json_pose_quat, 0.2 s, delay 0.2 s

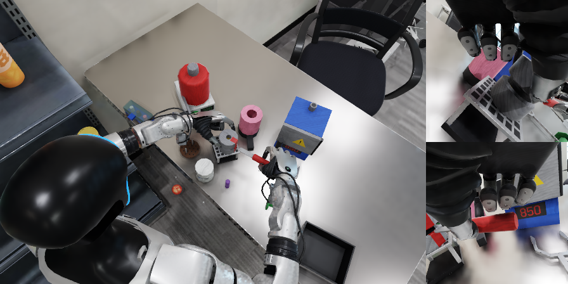R 319 -233 87, 17 69 -70, -98 19 -6, 16, tips 14 -89 134, 13 -119 134, 15 -88 86, 26 -92 78, 38 -100 70. L 356 -114 95, -41 -76 -50, 86 -51 6, 47, tips 1 74 132, 2 140 132, 11 95 81, 26 99 78, 41 102 69. Camera 1 -184 781, 43 13 -89, 28 -96 0
{"right": {"position": [0.319, -0.233, 0.087], "rotation": [0.313, -0.597, 0.704, 0.224], "gripper": 0.016, "thumb": [0.014, -0.089, 0.134], "index": [0.013, -0.119, 0.134], "middle": [0.015, -0.088, 0.086], "ring": [0.026, -0.092, 0.078], "little": [0.038, -0.100, 0.070]}, "left": {"position": [0.356, -0.114, 0.095], "rotation": [0.270, 0.760, 0.417, -0.419], "gripper": 0.047, "thumb": [0.001, 0.074, 0.132], "index": [0.002, 0.140, 0.132], "middle": [0.011, 0.095, 0.081], "ring": [0.026, 0.099, 0.078], "little": [0.041, 0.102, 0.069]}}

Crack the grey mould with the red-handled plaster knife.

{"right": {"gripper": 0.000, "thumb": [0.014, -0.089, 0.135]}, "left": {"position": [0.357, -0.114, 0.095], "rotation": [0.273, 0.761, 0.415, -0.418], "gripper": 0.074, "thumb": [-0.004, 0.061, 0.132], "index": [-0.004, 0.156, 0.130]}}
